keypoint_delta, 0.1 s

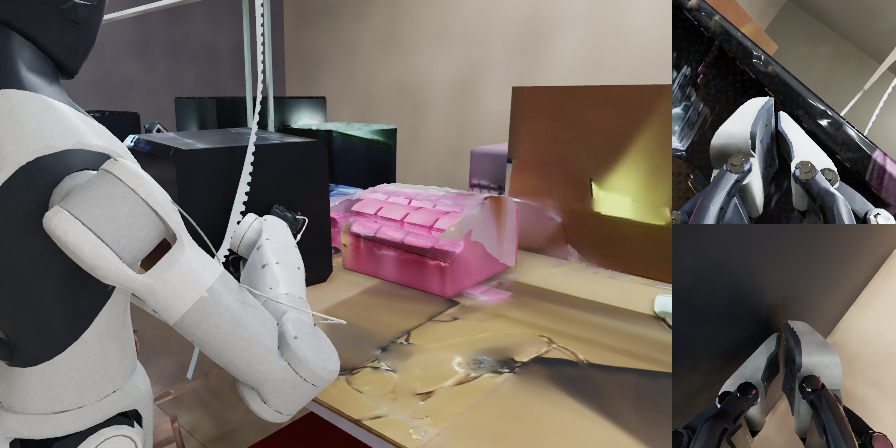R -153 383 1154, -7 48 87, 87 46 -18, 0. L -391 122 1441, 91 -41 -5, -33 -65 -68, 0. Camera 451, 0 24 97, 100 1 0

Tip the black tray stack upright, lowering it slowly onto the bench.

R495499499493488504492490505 L512483484499504489500503490
